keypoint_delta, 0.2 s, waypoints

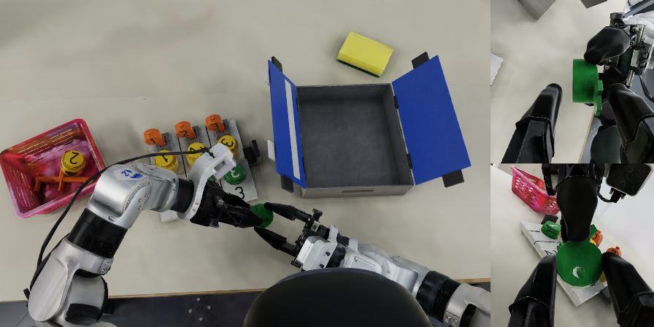R 32 601 176, -90 -6 42, 39 -52 76, 36. L 6 590 184, 84 54 -6, 37 -65 -66, 33. Camera 682, 0 91 41, 100 0 0

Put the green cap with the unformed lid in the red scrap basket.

R500500500514481528486519473 L508506499498503502501498495
